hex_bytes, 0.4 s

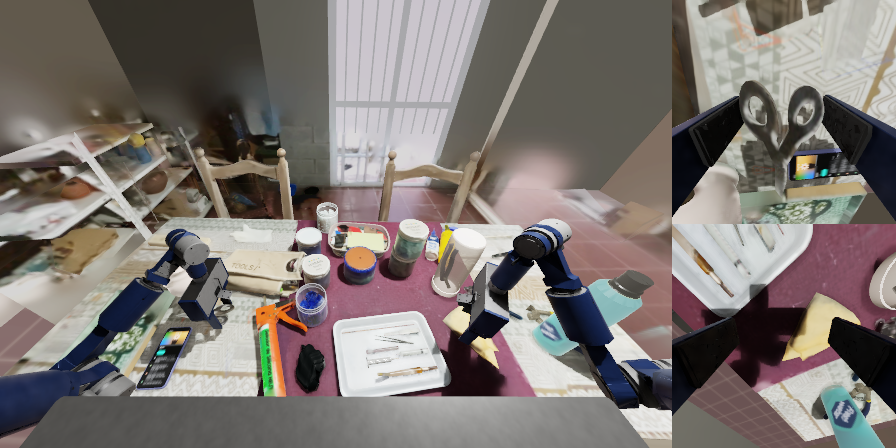R 365 587 287, 0 100 0, 50 0 87, 86. L -358 656 352, 3 100 -6, 3 -6 -100, 73. Base. Camera 719, 0 63 78, 100 -1 0

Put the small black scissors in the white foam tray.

800800800800800800000B889AA7207418115879E8800800800
